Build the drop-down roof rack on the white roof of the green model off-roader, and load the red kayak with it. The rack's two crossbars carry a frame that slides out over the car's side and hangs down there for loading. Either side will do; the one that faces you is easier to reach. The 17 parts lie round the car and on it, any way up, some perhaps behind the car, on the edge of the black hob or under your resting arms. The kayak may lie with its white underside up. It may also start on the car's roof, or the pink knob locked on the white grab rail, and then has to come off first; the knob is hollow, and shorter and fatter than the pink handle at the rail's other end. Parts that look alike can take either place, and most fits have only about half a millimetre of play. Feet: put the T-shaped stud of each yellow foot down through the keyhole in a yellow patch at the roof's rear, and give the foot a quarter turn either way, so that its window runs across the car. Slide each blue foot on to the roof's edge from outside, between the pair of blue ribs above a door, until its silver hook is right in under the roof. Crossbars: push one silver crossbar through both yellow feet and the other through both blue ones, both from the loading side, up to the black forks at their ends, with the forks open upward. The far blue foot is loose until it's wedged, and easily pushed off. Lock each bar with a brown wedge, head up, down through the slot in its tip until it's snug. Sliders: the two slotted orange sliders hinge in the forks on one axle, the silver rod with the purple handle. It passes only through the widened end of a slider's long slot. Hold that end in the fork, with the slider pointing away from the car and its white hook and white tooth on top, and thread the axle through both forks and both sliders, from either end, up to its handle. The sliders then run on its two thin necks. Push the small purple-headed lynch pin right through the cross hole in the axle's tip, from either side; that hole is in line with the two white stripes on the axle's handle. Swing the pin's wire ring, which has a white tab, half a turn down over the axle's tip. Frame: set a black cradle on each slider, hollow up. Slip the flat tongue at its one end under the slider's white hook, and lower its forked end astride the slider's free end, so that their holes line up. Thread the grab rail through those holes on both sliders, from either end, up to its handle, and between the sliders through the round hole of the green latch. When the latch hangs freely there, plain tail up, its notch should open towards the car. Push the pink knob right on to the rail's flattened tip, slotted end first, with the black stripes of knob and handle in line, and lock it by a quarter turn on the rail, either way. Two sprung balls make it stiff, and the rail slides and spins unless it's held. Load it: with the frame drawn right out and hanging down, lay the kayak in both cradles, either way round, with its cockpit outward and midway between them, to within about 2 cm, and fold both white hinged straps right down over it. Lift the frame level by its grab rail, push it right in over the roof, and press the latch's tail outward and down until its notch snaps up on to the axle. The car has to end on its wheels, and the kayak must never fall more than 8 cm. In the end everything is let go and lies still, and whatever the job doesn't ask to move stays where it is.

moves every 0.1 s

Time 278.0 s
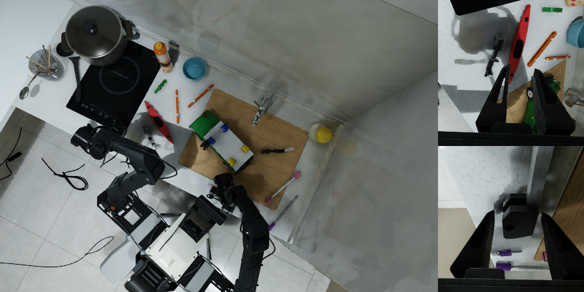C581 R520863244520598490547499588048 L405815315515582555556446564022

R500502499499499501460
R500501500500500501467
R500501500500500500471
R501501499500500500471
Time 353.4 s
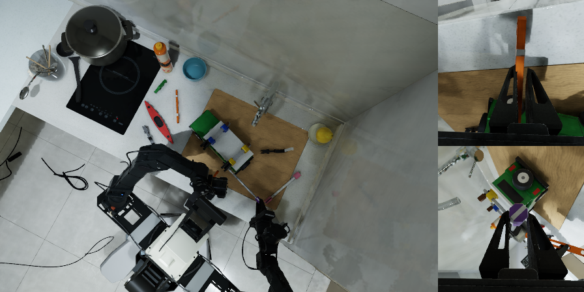C581 R542826246494553585450572451017 L488844257506600492421509561008

L499504501503506501493
L502500504501504500493
L504499507501503500493
L504498508502503501493
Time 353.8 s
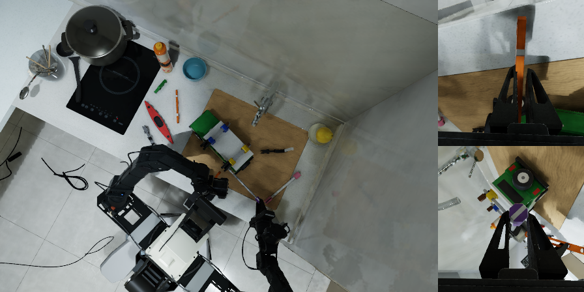C581 R542826246494553585450572451017 L489844257506600494425508566008

L502499506
L501501503
L499501502
L499501502
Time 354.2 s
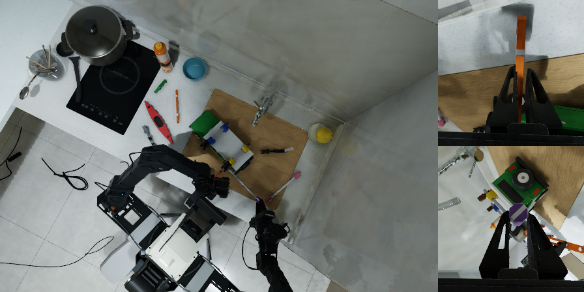C581 R542826246494553585450572451017 L489844258505600495426508567008

L499500502
L499500502
hold
hold
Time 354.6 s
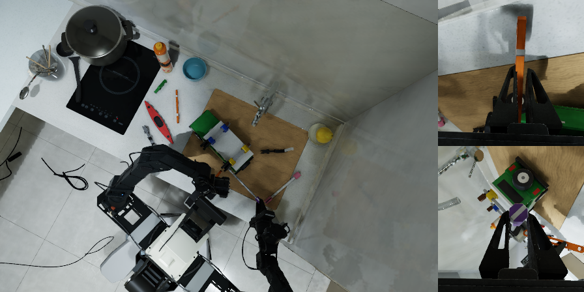C581 R542826246494553585450572451017 L489844259505600495426507567008

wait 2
L501499500
L502498500501499500493
L503497501
L504497501501499501493
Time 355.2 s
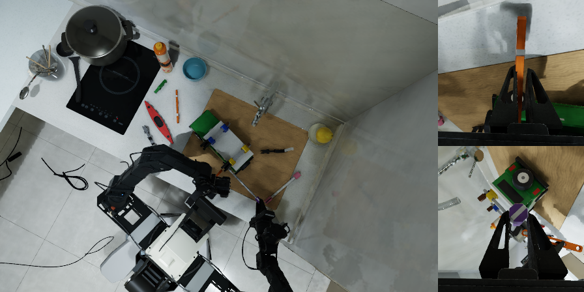C581 R542826246494553585450572451017 L490844259505600497426506567008

L504498502
L504499502
L503499501
L503498500
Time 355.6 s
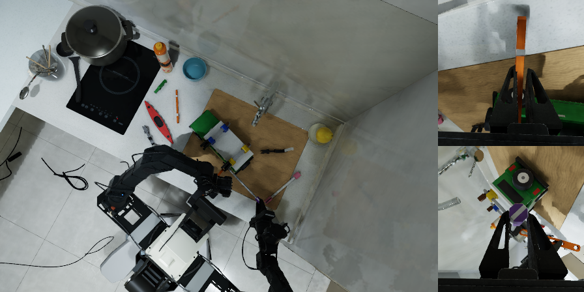C581 R542826246494553585450572451017 L491843260504600497425505566008

L503499498
L504499496
L502499499500501501493
L500499502501502501493
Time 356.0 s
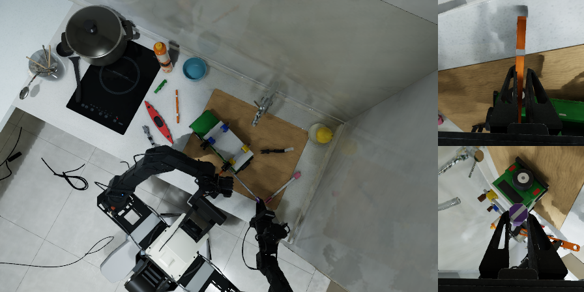C581 R542826246494553585450572452017 L492843260503600498426504567008

L500499503501503501493
L499499503501503501493
L500499504501503501493
L499498504501503501493
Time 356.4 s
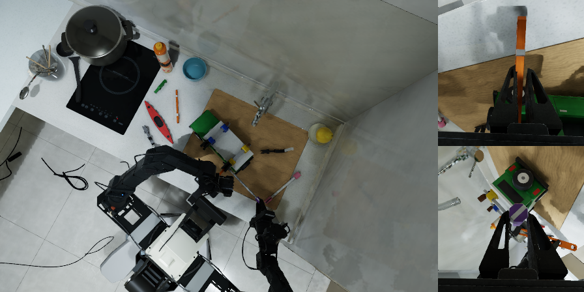C581 R542826246494553585450572452017 L491842262501600499429502570008

L500499502
hold
hold
hold
L502498503
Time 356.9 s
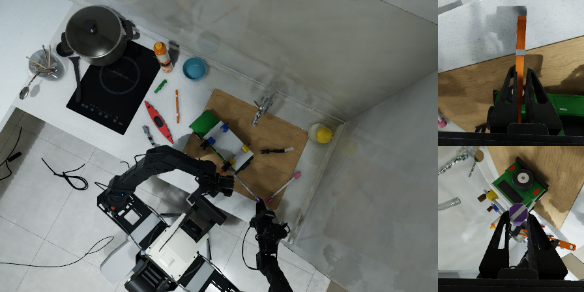C581 R542826246494553585450572452017 L491842262501600499429501571008

L503496506501501501493
L503497505
L504497504
L505496504499501500493
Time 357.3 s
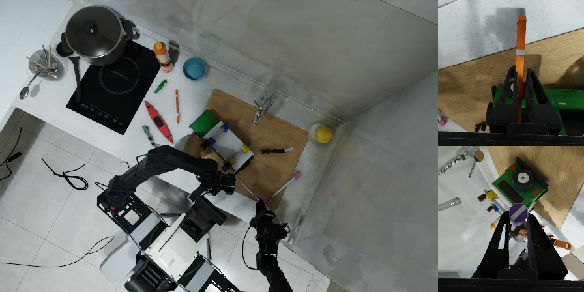C581 R542826246494553584450572451017 L493840264500600500430500572008

L506496505
L505497504
L503498502
hold
